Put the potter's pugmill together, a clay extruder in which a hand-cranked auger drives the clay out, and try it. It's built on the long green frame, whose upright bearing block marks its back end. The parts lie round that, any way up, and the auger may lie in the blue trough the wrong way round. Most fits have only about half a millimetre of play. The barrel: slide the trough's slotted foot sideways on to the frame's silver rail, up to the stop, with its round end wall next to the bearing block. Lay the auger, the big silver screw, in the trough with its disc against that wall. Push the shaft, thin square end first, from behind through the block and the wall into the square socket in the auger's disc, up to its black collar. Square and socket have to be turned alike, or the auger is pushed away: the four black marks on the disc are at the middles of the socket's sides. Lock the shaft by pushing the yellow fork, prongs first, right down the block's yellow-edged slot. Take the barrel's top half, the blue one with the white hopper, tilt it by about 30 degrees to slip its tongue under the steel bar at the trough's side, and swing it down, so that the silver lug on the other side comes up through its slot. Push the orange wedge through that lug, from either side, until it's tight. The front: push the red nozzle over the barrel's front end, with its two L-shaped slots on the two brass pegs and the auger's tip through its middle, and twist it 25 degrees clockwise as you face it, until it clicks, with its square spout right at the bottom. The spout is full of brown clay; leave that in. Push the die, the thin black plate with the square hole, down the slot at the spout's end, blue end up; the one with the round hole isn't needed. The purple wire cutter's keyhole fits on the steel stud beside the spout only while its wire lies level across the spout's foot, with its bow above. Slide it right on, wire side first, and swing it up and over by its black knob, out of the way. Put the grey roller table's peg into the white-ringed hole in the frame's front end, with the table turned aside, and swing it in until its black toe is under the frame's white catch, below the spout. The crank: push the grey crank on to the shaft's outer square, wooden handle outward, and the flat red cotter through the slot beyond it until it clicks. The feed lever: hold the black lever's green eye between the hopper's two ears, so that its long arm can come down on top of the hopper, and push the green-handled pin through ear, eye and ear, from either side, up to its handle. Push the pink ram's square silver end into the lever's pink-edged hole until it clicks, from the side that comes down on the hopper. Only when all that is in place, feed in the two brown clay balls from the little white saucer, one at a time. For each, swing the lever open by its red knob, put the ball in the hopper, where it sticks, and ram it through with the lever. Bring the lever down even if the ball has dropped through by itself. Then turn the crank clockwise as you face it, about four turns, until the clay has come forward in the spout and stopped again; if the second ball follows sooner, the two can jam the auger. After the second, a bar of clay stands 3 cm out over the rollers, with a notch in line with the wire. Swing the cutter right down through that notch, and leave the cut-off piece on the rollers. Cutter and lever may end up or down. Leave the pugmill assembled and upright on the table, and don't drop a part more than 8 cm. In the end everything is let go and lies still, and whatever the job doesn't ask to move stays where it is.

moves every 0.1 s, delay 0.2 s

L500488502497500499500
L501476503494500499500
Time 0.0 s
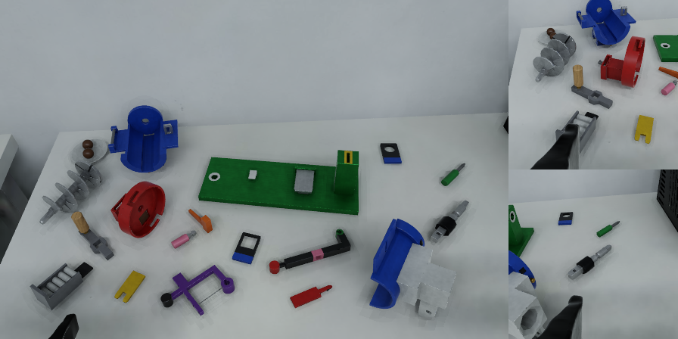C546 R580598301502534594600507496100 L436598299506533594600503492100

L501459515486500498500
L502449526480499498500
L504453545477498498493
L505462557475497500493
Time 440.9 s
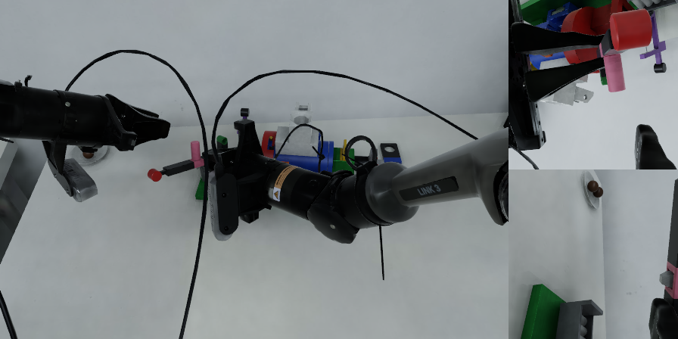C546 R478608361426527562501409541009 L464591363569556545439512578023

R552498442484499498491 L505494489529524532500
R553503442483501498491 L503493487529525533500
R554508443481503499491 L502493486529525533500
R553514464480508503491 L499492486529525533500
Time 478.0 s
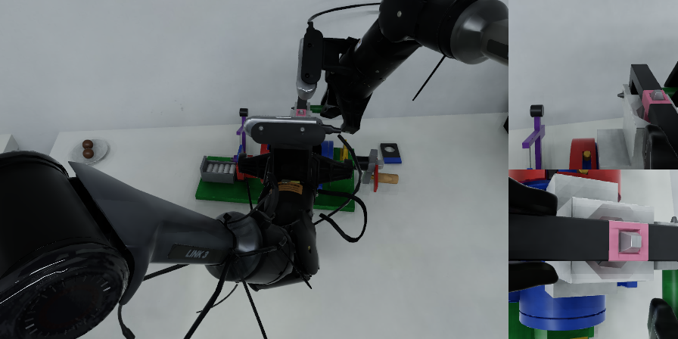C546 R521603383469587539513463592011 L510599367513513598599500487014

R489502503503499502490
R489502502503499502490
R489501502
R489501502
R489502502
R489502502
R489501502
R489501502
R489501502
R489502502
R494501501501500501490
R498500500500500500490
R498500500500500500514
R497501500500500500513
R497501500501500500510
hold
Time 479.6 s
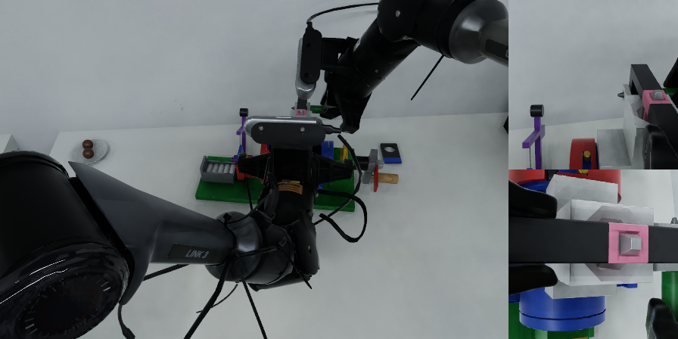C546 R520603383469587539512463592018 L510599367513513598599500487014

R505499503
R506499502
R507495499
R508490495
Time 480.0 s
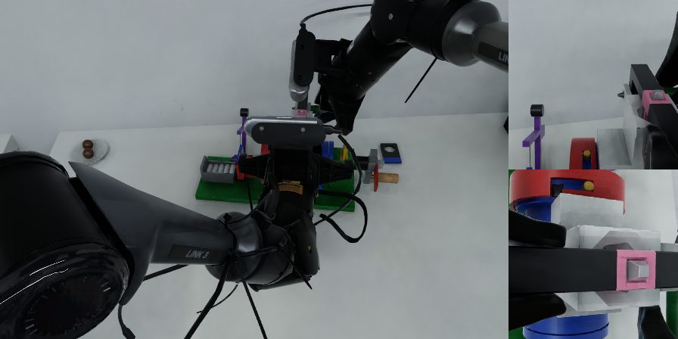C546 R518604383469586539512462592023 L510599367513513598599500487014

R511482492
R513475490
R511481492
R508490493
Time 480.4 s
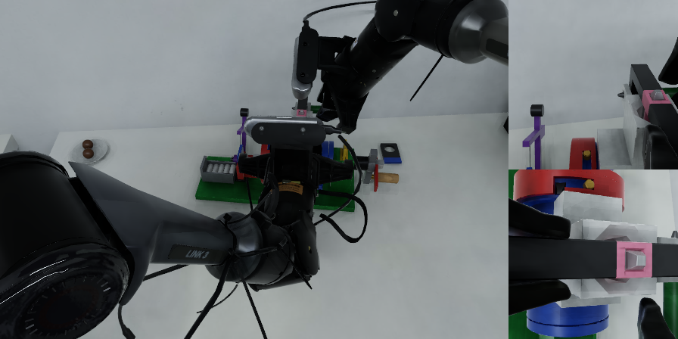C546 R520601382469586540512462592023 L510599367513513598599500487014

R506498495
R505500496
R505499497
R505499497
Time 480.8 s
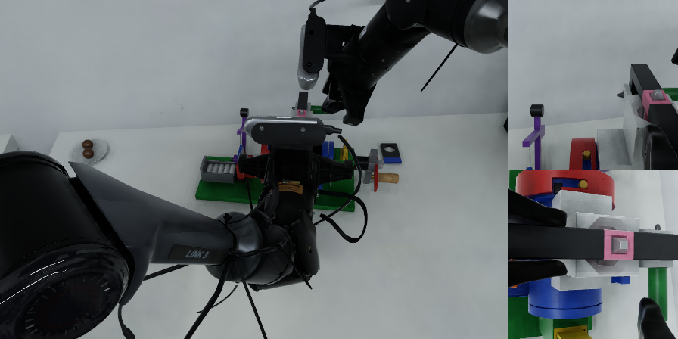C546 R521597381468586541513461591023 L510599367513513598599500487014

R504499498
R502499498
hold
hold
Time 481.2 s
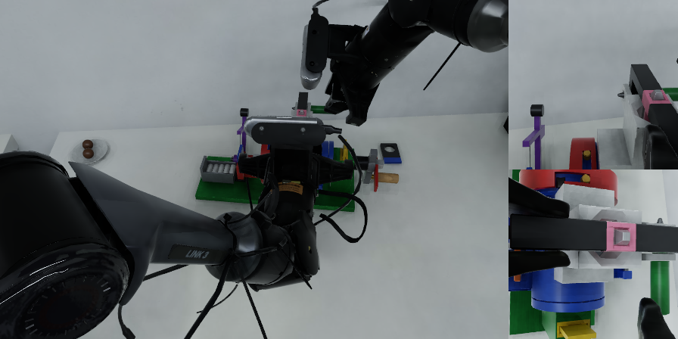C546 R522597380469586540513462592023 L510599367513513598599500487014

hold
hold
L499500500501500500516
L499500500501500500516
L499500500500500500513
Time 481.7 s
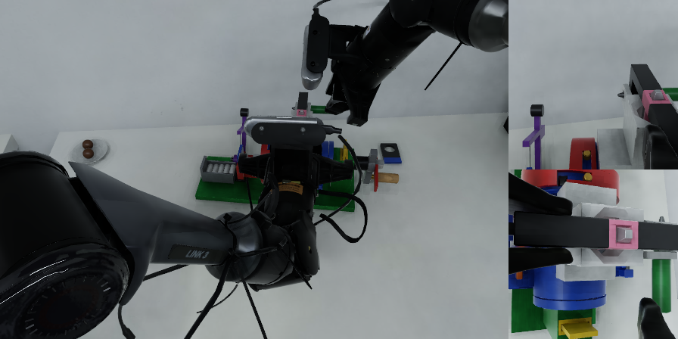C546 R522597380469586540513462592023 L510599367513513598599500487015

hold
hold
hold
hold
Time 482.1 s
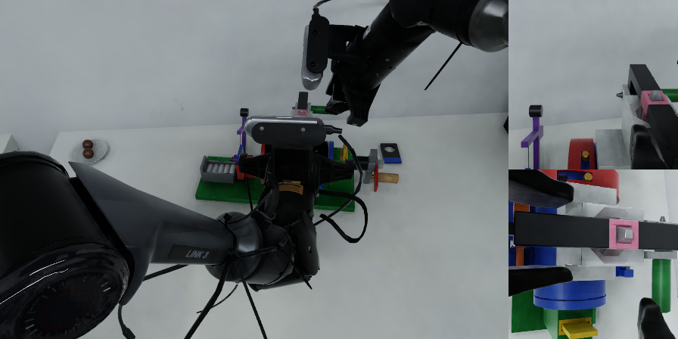C546 R522597380469586540513462592023 L511599367513513598599500487028

L499499495
L498498490
L499498490
L499495490
L499494491
L498493490
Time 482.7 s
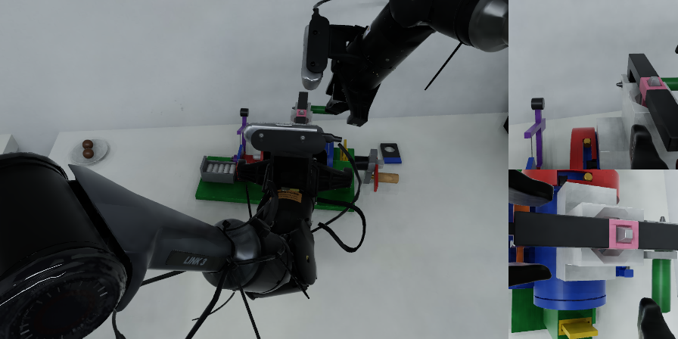C546 R522597380469586540513462592023 L510600364514514598599502486028

L498494490
L498494490
L498494490
L499494493
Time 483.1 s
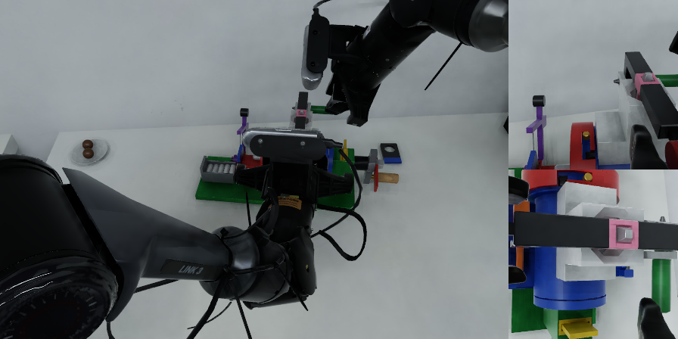C546 R522597380469586540513462592023 L510599361514513598599502486028

L499495496
L499495498
L499496499
L499496499
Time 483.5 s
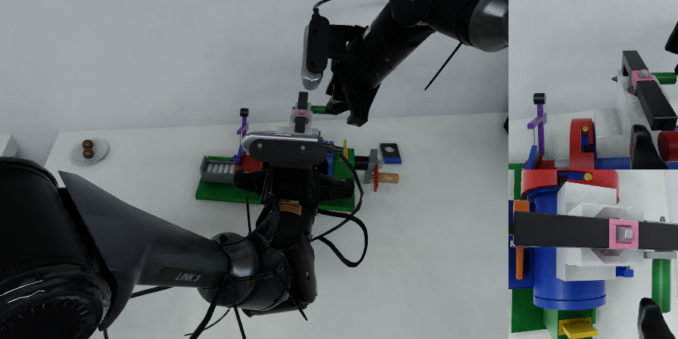C546 R522597380469586540513462592023 L510599360514513598599502486028

L499496499
L499496499
L500497499
hold
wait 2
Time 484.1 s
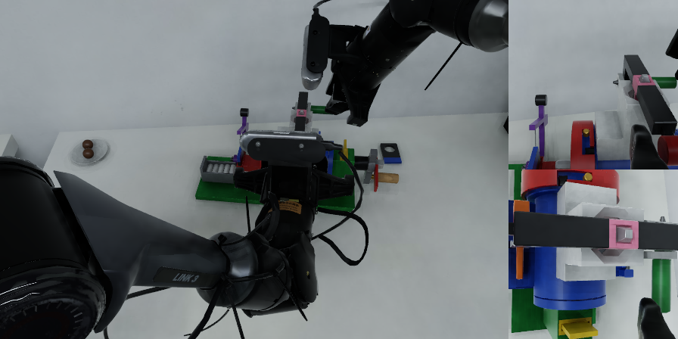C546 R522597380469586540513462592023 L509598359513513598599501487028

hold
R510496495499500500500
R519492489499500499500
R538491478498499497500
R552492469497499495500
R557511469496497494507
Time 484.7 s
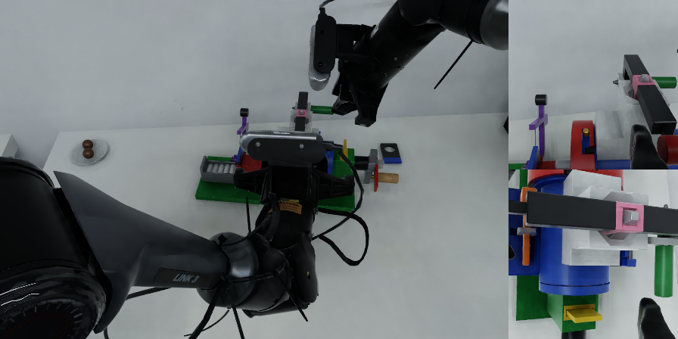C546 R526596377470587539512462592023 L509598359513513598599501487028

R556529473495495495507
R545550483495493497508 L500493501501500501500
R535561492496493499505 L501485501502500502500
R518559500496499504505 L501470502504501503500
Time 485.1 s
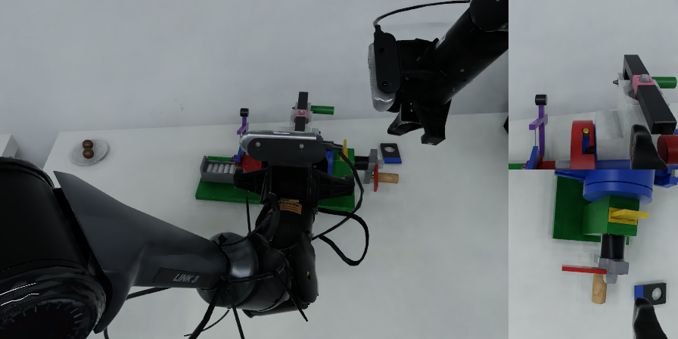C546 R544600367475591534505467594030 L509598359513513598599500487028

R506558504495505507500 L502458502505502504500
R496541505495510508500 L503449501505503504500
R491526506496512507500 L501445501504503505500
R493512505498509505500 L499463493494505504500
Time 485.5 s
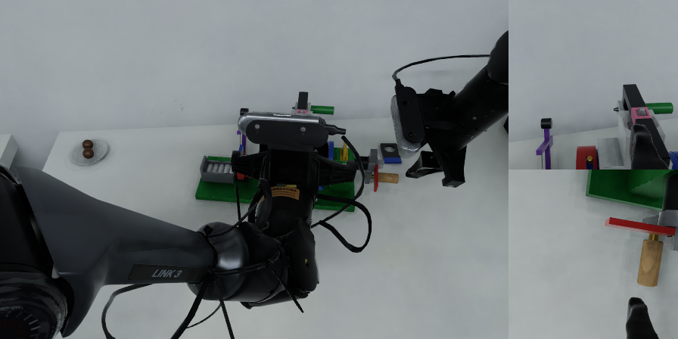C546 R551617365472592528503472596035 L509588359514509599599504486028

R496507504499506503500 L497481485484508502500
R497505502499503502500 L499518481477506498500
R497506501499502502500 L501549480473503495500
R497506501499502502500 L501561484479497494500
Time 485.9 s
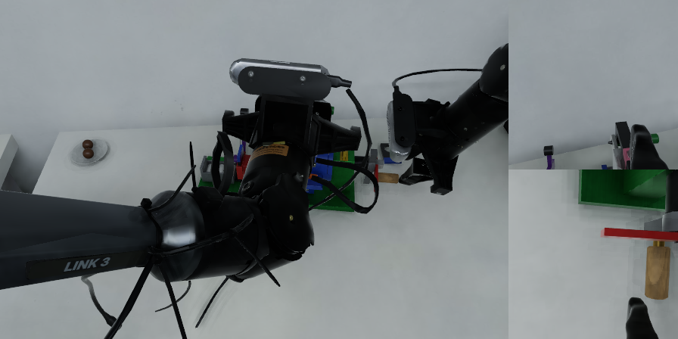C546 R550621366471591529511473596035 L509575356519515597598505480028

R497506501 L502559485485493494500
R498505500 L502542492493494500500
R499503500 L499526498499496505500
L498512501501498506500
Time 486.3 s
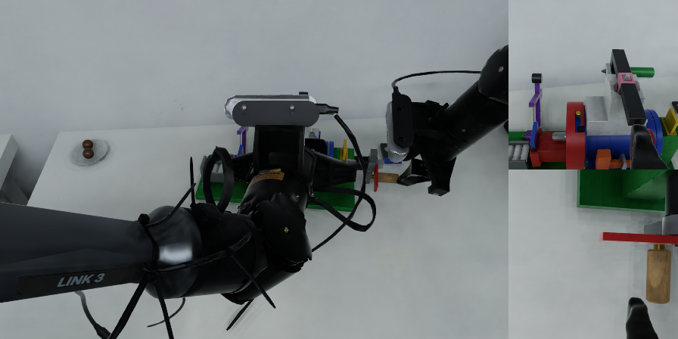C546 R550622367470591529513474596035 L509591351517533593599495484028

L499507501501500504500
L500505501500500503500
L501506501
L501506500
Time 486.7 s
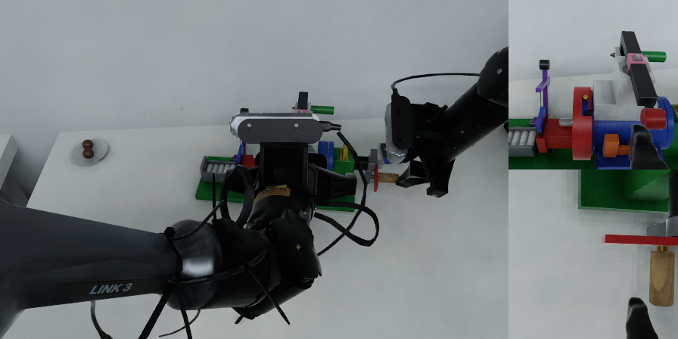C546 R549622367470591529514474596035 L508594350513533593599497487028

L501506501
L501504500
L501502500
hold
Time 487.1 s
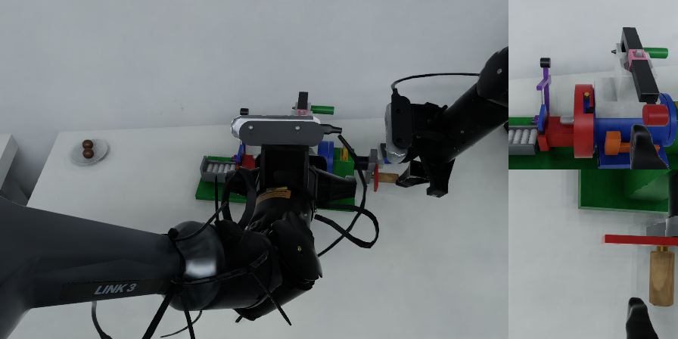C546 R549622367470591529514474596035 L508595350513534593599499487028

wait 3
L501501507
L502503512
L502503512
L502503513
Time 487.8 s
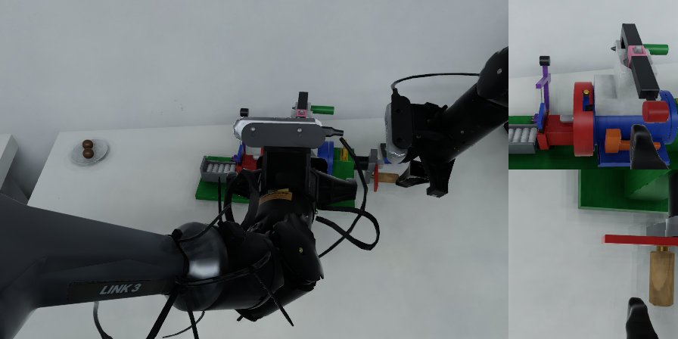C546 R549622367470591529514474596035 L508596351512534593599500487028

L503502512
L504502512
L504502511500502500500
L504502511
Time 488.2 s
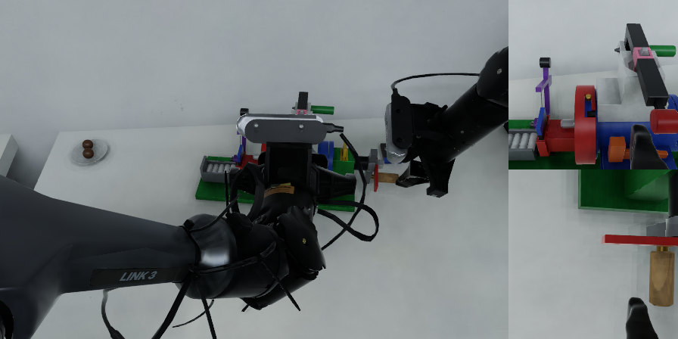C546 R549622367470591529514474596035 L508598354511534593599501488028

L503501511
L503501510
L502500507
L502499505
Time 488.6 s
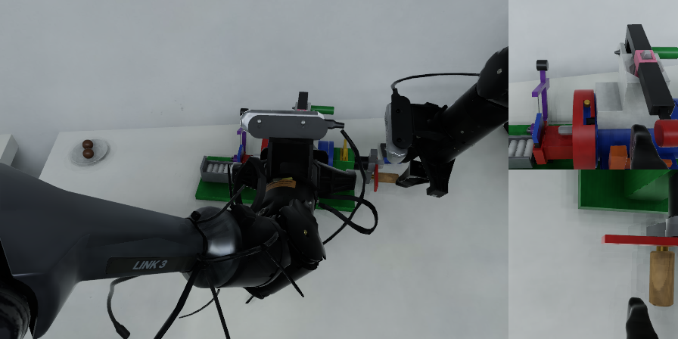C546 R549622367470591529514474596035 L509599357512535593599501487028

L502499503
L502498503
L502499503
L502499503
L501499502
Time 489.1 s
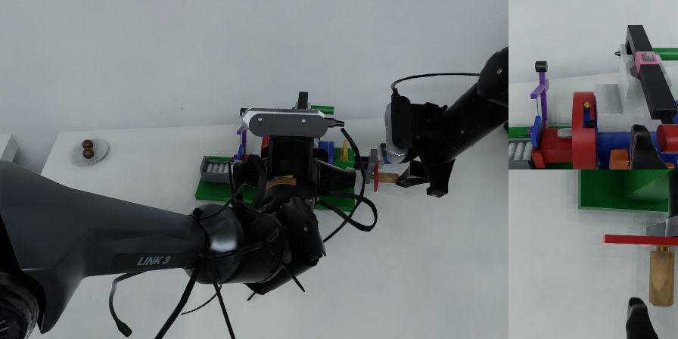C546 R549622367470591529514474596035 L509599358512535593599501487028

hold
L500499500500500500495
L500499500500500500495
L500499500500500500490
